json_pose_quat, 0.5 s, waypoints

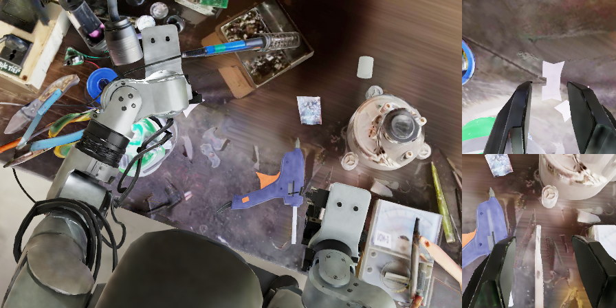R 232 -114 89, 66 8 -75, 12 -99 0, 44. L 308 174 27, 26 15 -95, 50 -87 0, 28. Camera 111 -7 1017, 14 6 -99, 39 -92 0
{"right": {"position": [0.232, -0.114, 0.089], "rotation": [0.022, -0.933, -0.057, -0.354], "gripper": 0.044}, "left": {"position": [0.308, 0.174, 0.027], "rotation": [0.040, -0.955, -0.254, -0.145], "gripper": 0.028}}

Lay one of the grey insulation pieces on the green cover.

{"left": {"position": [0.315, 0.174, 0.017], "rotation": [0.041, -0.954, -0.253, -0.154], "gripper": 0.041}}
